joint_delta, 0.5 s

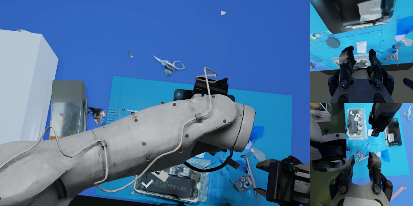R joints -115 6 81 -120 -46 -30 -1, 267 -211 87, 16 73 -67, 98 -21 0, 40. L joints 19 -97 -2 -66 16 56 -76, 349 -99 34, 1 0 -100, -29 -96 0, 41. Camera 227 4 885, 25 -1 -97, -2 -100 0

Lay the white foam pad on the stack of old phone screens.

R500497504497502498500501 L528490499532503495525499
